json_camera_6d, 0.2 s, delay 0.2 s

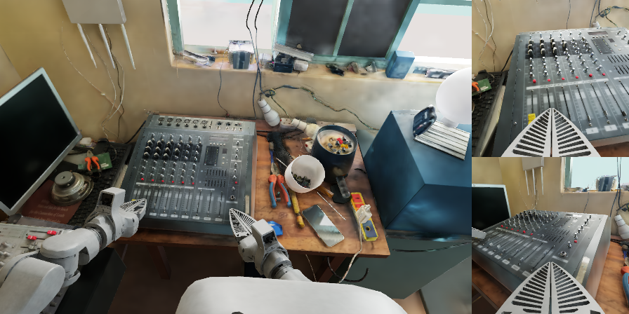R -8 169 880, -48 -43 76, 87 -35 35, 0. L -283 140 894, 16 -17 97, 97 19 -13, 0. Camera 888, 3 -66 -75
{"right": {"position": [-0.008, 0.169, 0.880], "rotation": [-0.116, -0.830, -0.545, 0.870, -0.350, 0.347], "gripper": 0.000}, "left": {"position": [-0.283, 0.140, 0.894], "rotation": [0.164, -0.967, -0.197, 0.973, 0.192, -0.131], "gripper": 0.000}}

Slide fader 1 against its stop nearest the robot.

{"right": {"position": [-0.008, 0.173, 0.881], "rotation": [-0.119, -0.836, -0.536, 0.869, -0.349, 0.350], "gripper": 0.000}, "left": {"position": [-0.300, 0.112, 0.885], "rotation": [0.149, -0.971, -0.186, 0.980, 0.169, -0.100], "gripper": 0.000}}
